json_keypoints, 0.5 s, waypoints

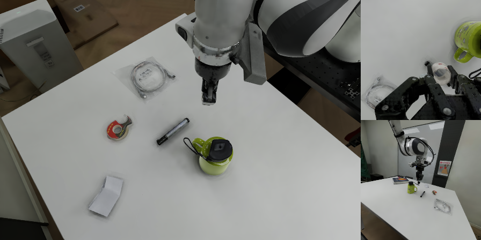R 540 -129 175, -1 0 -100, 73 68 -1, 30. Camera 811 75 691, -30 -34 -89, -75 66 0
{"arm": {"points": [541.4, -128.9, 295.5, 522.2, -145.7, 175.6, 558.5, -111.6, 175.3]}}

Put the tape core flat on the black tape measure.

{"arm": {"points": [581.6, -46.1, 310.3, 573.2, -52.2, 190.4, 587.9, -38.4, 190.3]}}
